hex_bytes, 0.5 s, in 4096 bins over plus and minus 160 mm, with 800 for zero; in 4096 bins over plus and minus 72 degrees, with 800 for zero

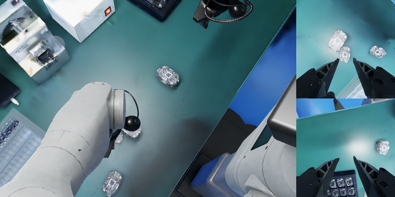R 171 838 468, 0 100 0, -71 0 -70, 48. L -103 892 161, -4 100 0, 0 0 -100, 47. Camera 947, 0 96 28, 100 0 0

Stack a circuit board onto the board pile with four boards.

80380E8077FF8017FE6C07FB80B93E82D8328026C7
